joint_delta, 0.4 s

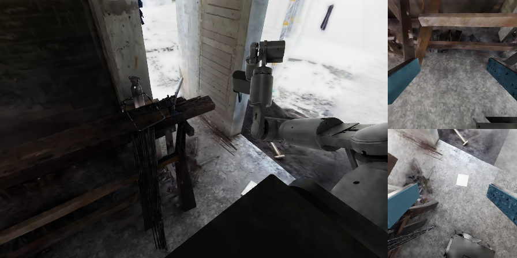R joints -43 67 120 -85 -22 110 16, 511 -719 179, 18 -42 -89, -92 -39 0, 94. L joints -79 -89 104 -98 20 43 -22, 506 430 -125, 73 3 -68, 1 -100 -4, 94. Torso joints 337. Base. Head -36 40. Camera 46 -32 662, 62 -45 -64, -59 -81 0

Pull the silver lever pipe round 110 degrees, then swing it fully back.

B512484520
